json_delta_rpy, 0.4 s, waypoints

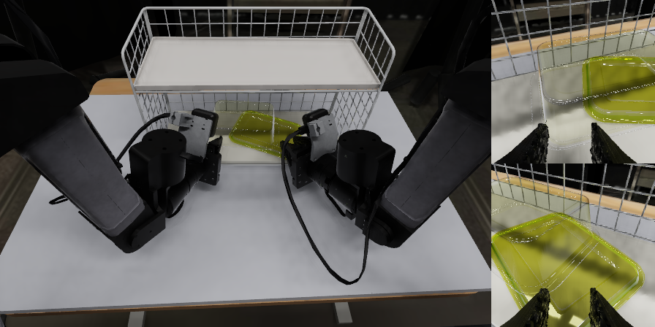R 368 -87 41, 86 43 -27, 45 -89 0, 29. L 374 71 51, 89 -37 -26, -39 -92 -2, 30. Camera -18 31 464, 62 -5 -78, -5 -100 2

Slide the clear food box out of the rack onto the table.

{"right": {"position": {"x": 18.0, "y": 1.6, "z": 11.6}, "rotation": {"roll": 2.2, "pitch": -4.1, "yaw": -0.3}, "grip": 0.01}, "left": {"position": {"x": 10.9, "y": 21.9, "z": 1.3}, "rotation": {"roll": -2.2, "pitch": -3.7, "yaw": 4.3}, "grip": 0.00}}
